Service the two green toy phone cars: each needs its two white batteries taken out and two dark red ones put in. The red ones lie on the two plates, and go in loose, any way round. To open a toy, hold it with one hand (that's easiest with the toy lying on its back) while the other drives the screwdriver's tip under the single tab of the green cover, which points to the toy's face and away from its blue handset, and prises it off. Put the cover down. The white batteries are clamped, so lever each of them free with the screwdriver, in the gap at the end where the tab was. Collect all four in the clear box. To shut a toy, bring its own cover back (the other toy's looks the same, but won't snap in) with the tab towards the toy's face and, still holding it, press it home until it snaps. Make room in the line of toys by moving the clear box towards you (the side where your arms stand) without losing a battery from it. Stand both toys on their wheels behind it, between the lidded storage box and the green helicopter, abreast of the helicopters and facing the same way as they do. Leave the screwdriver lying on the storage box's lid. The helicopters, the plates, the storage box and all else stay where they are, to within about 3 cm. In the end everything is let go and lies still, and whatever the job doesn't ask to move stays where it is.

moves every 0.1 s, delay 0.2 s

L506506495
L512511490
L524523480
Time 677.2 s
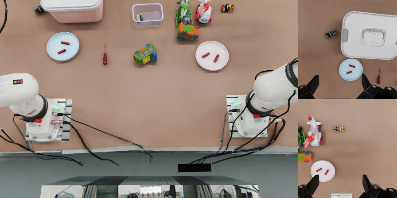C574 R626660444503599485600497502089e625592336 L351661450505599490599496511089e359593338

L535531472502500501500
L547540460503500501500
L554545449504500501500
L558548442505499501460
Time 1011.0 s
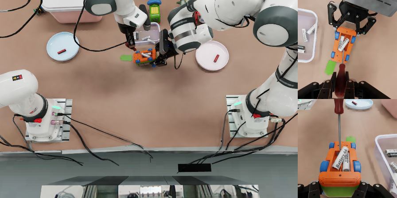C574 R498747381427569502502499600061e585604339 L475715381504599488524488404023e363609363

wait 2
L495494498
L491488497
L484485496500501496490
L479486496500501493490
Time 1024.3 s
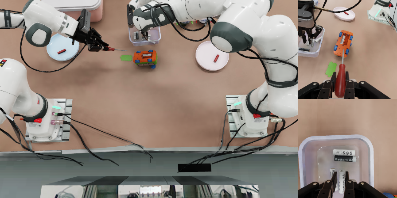C574 R489752422489599500493499600024e567625348 L445719381571570491510477403023e297639346

hold
R500500498
R499500498
R499499497
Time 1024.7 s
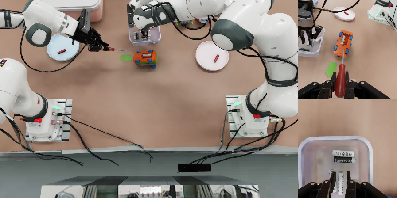C574 R488752422487599499492500600027e568626350 L445719381571570491510477403023e297639346

R500499497
R500499498
R501491499
R501482499
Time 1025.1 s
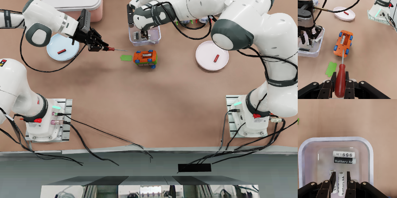C574 R488752422486599499492500600027e568626350 L445719381571570491510477403023e297639346

R502467498500501501540
R504455496500501501540
R510448486499501504540
R516446477499501506540
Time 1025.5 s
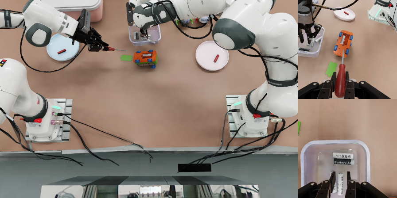C574 R486748423484599500492499600034e569623349 L445719381571570491510477403023e297639346

R523450463498502511535
R526454453499502515523
R531462443499502520510
R535468437499502522500
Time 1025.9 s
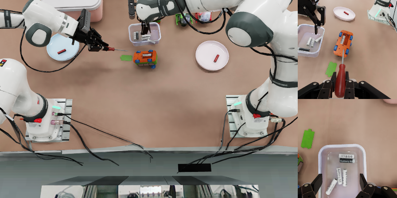C574 R487733419475597499494499600083e577613345 L445719381571570491510477403023e297639346

R538479437499502522500
R534487453500501515500
R530493459501501514500
R520495470500501511500
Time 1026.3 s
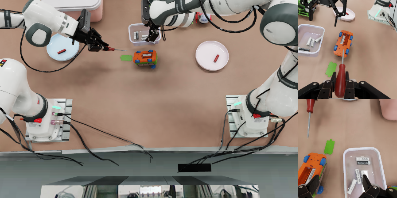C574 R494726403452588499496499600088e590601337 L445719381571570491510477403023e297639346

R516501469500501513500
R512502476500501510500
R513505472500501512500
R509502478500501510500
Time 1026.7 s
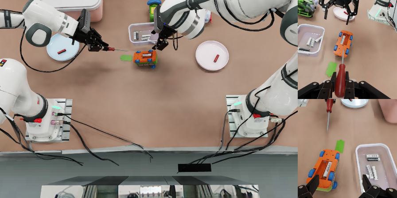C574 R501727392441581500498499600088e597596333 L445719381571570491510477403023e297639346

R507504477500500511500
R505506477499500513500
R502504481499500512500
R502503486499499510500
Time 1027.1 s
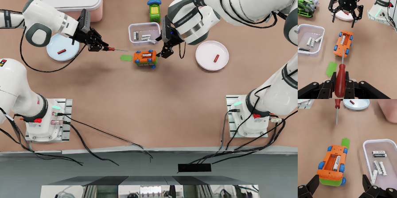C574 R505732385434575502500498600088e598596333 L445719381571570491510477403023e297639346

R498497493499499507500
R494493498500500506500
R492491500500500505500
R492490501500500504500
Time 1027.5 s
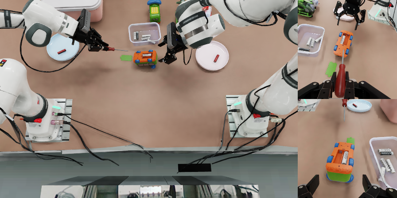C574 R508735381430571501500498600088e598596333 L445719381571570491510477403023e297639346

R492491500499499504500
R492491500499499504500
R494491501499500503500
R496493503
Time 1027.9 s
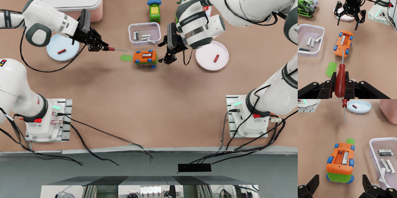C574 R507735380429570501500498600088e598596333 L445719381571570491510477403023e297639346

R498495503
R499497502
hold
hold
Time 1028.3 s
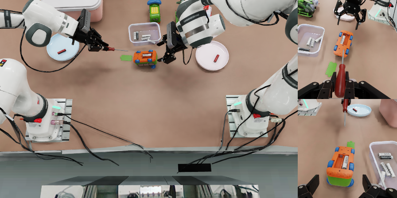C574 R506733380427568501500498600088e599595333 L445719381571570491510477403023e297639346

hold
hold
hold
R496508499500502500500
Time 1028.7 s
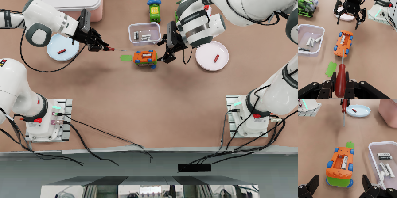C574 R506732381427568501501499600088e599595333 L445719381571570491510477403023e297639346

R492516498500505500500
R489521498500507499500
R487527497500506498500
R485530498501505497500
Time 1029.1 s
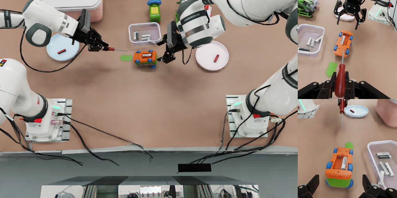C574 R506733381426567503505500600088e598596333 L445719381571570491510477403023e297639346

R485531500501505497500
R485532501502503497500
R486532502502502496500
R488530502502501496500e470517505
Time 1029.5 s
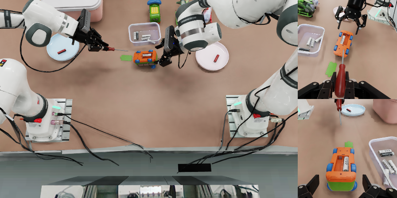C574 R502738379426567507511502599088e594598335 L445719381571570491510477403023e297639346

R489527502502500496500e471516501
R491521501503500497500
R493515500
R495511501
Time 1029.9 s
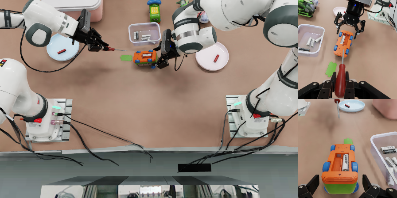C574 R500744379427568508512502599088e589601337 L445719381571570491510477403023e297639346

R497508503
R498508503502500499460
R498508502502500499460
R498508501502499499460
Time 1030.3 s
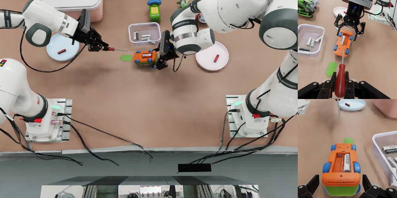C574 R499745379427568508513502599088e587602336 L445719381571570491510477403023e297639346

R498507500501499499460
R499506500500499499460
R500506499500499498460
R502506499500500498460
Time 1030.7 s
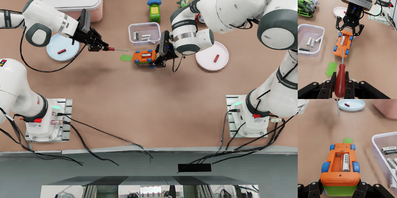C574 R498745379427568509513500599061e586602336 L445719381571570491510477403023e297639346

R502506499
R503506499
R503506499
R503506499
R504506499
R504506499
R504506499
R504506499
R504506499
R504506499
R503506499
R504506499
R504506499
R504506499
R504506499
R504506499
R503506499
R503506499 L499491501
R503506499 L498482501
R504506499 L492476509501500499490
R504506499 L484474516
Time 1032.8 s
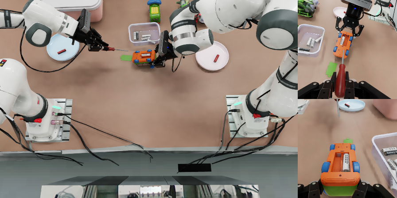C574 R497745380427568509513500599061e585603336 L445718382571570491510477403023e297639345

R503496499497502500490e500497492 L473480527502500498490
R503487499493505501490e507492489 L466484537502501496490
R503471499487509505490 L457486552503502494490
R502454499481513508490 L451486562504503493490
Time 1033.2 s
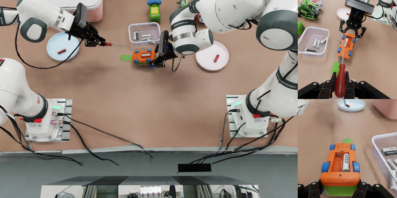C574 R497745380427568510513500599061e585602336 L441714386570571494512480403023e294639340

R503445503478515511490 L447485569505503492490
R503438507476516514490 L445485572505504491490
R506444513476516516490 L445486573505504491490
R508453517475517516490 L445487573505504491490
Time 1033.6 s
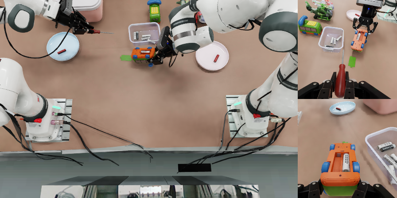C574 R496740382426566509527517595061e587601334 L425712405571570499512485402023e288647332

R509463523472518517490 L445488572505504491490e496531507
R508468526469520518490 L445490572505505491490e500524513
R507470529467521518490 L446492570505505492490
R505472530466521518490 L448494569505505494490
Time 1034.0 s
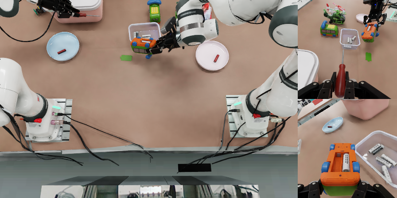C574 R496731389419557511541544580061e592599335 L406709427575566503511491401023e285655330

R504474530466521518490 L457495562504505494490
R501476530467520518490 L464496555503505493490e509511529
R499477529470519517490 L473501542502505493490e509509525
R497478528473518516490 L478507532502505494490
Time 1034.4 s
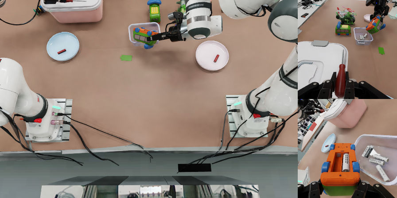C574 R497726400413547514547572550061e594599339 L389707447577563507511498401023e286657334

R496484522476516513490 L484515519500504496490
R496490516477514512490 L490519510499504497490
R495500509477511511490 L495521503499504497490e503504509
R494507505477510510490 L498522499499504496490e503503507
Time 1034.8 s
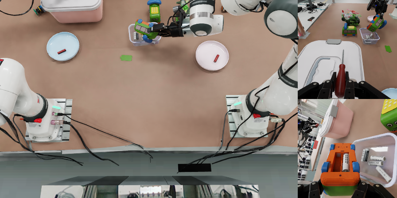C574 R498725408411541519544587521061e594601342 L382708458579561508510501401023e288658340

R494508503478509509490 L499522498499504497490
R493505502479508508490 L498521499499503498490
R492499502480508508490 L498515501
R492495502481508509490 L499509501
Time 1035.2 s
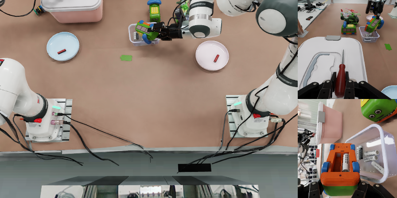C574 R497730409411540520541591499061e591604345 L382713458580559506508500400023e289659341

R493490503481508509490 L499506501500502499527e503494504
R494488502481508509490 L499506501500502499527e503492503
R494487503481508508490 L498506500500501499527
R494486503481508508490 L497507500500501500517
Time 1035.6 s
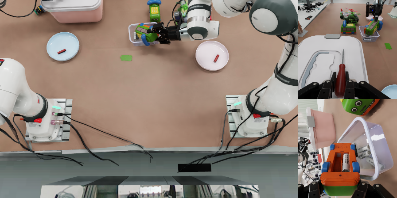C574 R496734409411540520536591480061e589606348 L382714458581559506508500400028e289659342

R494486503481508508490 L496506500
R494486503481508508490 L497504500
R495486504481508508490 L492496499
R495486504481508508490 L486490498
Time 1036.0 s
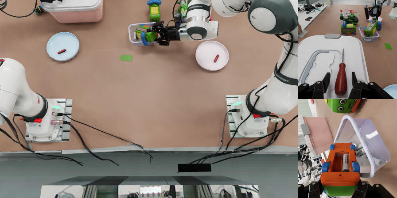C574 R496735410411540520530587462061e588607349 L381716458581558506507500400050e289658342

R496486504481508508490 L480484492499500503500
R496487503481507507490 L477479485498499504500e496476481
R496487504481507507490 L481478472496498509500
R495486504481507507490 L486480460495496513500
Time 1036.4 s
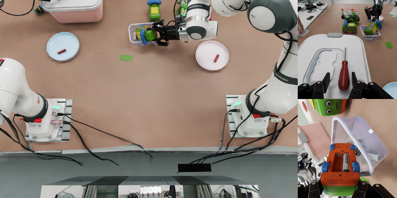C574 R495735411410539521523581446061e589608351 L378714460580559507508501400050e289655341

R496485504481507507490 L492489447493494518500
R496485503480507507490 L496498438492492522500
R497486503480507506490 L495511429491489527487
R497486502480506506490 L494520423491487532487
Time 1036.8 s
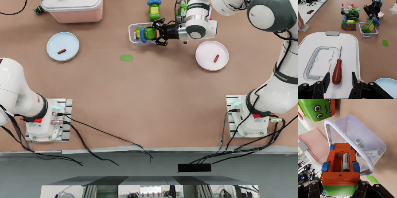C574 R494735413410538521515572432061e589608352 L374708453574567507512498401050e290644334

R498487501483505505490 L492532416491485536488
R498488499486503504490 L490541413491485539500
R498489497490501503490 L488551416492485539500
R498490496493500502490 L487556421493486538500
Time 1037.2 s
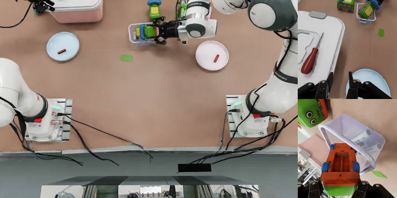C574 R494734415410537522506561421061e590608352 L375712433553585506524492403036e296624322

R498490496495499502490 L487555434495488533500
R498490496496499501490 L488551446496490529500
R498490496496499501490 L490542461498492523500
R499491496496498501490 L492535473500494518500
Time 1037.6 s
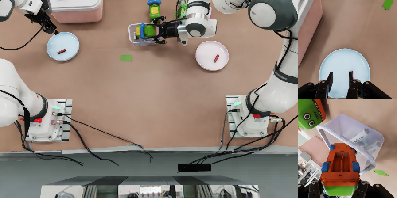C574 R494733415410537522504558419061e590609353 L374727409522598501539492408036e313605316

R500491497498498501490 L495524484502496513500
R502491498 L499516491502498509500
R502492499 L501508498503499506500
R501493498 L503503502503500503500
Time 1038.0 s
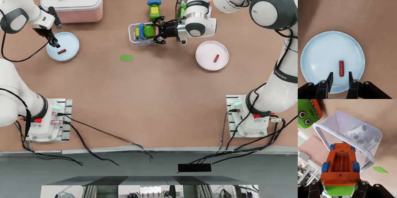C574 R493733415409537520504555417061e591608353 L371739398504600497546495411036e327596320

R501495497 L504500504504500501500
R502498497 L505499504504500500500
R503500496 L506499504504501499500
R503501496 L506499503503501499500
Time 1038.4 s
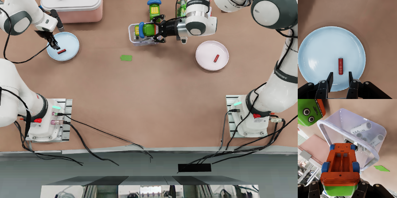C574 R493731415409537520504556417061e591608353 L370740397500600496547497412036e332594322

R502501497 L506499502
L506499501
L506498500
L505498500
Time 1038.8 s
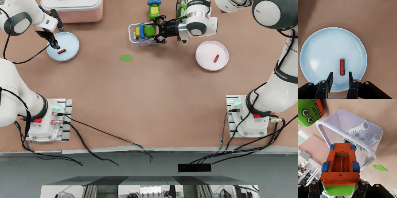C574 R494731414409537520505555417061e592607352 L370740398499600499547499412037e332595322

L504498499
L504498499
L503498499
L502499499
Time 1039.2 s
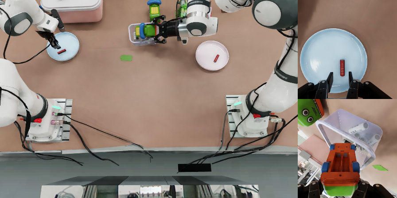C574 R494731414409537520505555417061e592607352 L371740399499600499546500411037e332595322

hold
hold
L498500499
L497500499
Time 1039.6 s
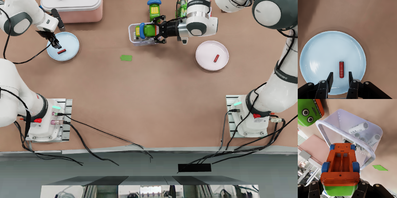C574 R494731414409537520505555417061e592607352 L372740399501600500546499411037e330595322

L497500499
L497500499
L498500500
hold
hold
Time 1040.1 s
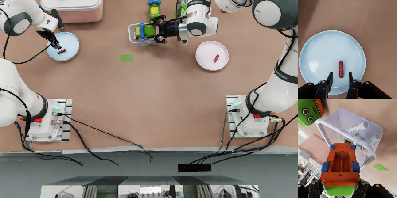C574 R494731414409537520504555417061e592607352 L372740398501600499547499411037e330595322

hold
R500500500504499499490
R500500499508497498490
R501500498514495497490 L499507501
R501500496518493496490 L499514502
R502499495521492495490 L499521502
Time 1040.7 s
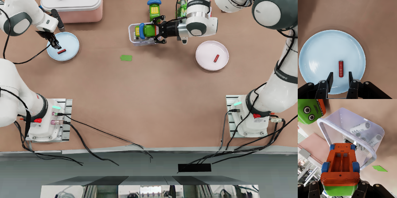C574 R494731414409537520507559420061e591607352 L372740398501600499547499412037e330595322

R502499495522492495490 L500524505
R502498495522492495490 L497520507503502503500
R502497495522493495490 L494515510504502505500
R503495495523492495490 L492510512504502506500
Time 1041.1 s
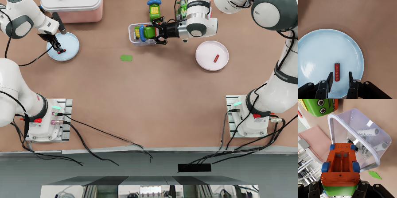C574 R494732412409537519517574435061e591607351 L373746396505600496548495412037e330597327

R503494496524492495490 L491508513504501506500e522496514
R504492497526492495490 L492507513504500505500e518497513
R504491498526492495490 L494507512504500504500
R505487498527491495490 L496507511504500503500
